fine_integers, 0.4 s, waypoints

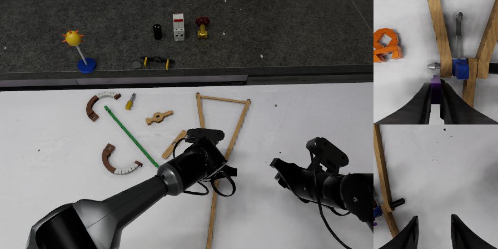R 252 -263 125, 38 11 -92, -54 -78 -32, 28. L 307 -81 43, 21 -5 -98, -17 -99 1, 9. Camera 91 -23 710, 48 -2 -88, -5 -100 0
25159,-26345,12530,-27156,9196,-4807,2779,30666,-8090,4306,30832,-2558,3414,851

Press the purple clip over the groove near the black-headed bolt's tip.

25948,-28284,12515,-27978,8511,-5834,2782,32141,-8719,5440,30403,-2804,4651,0
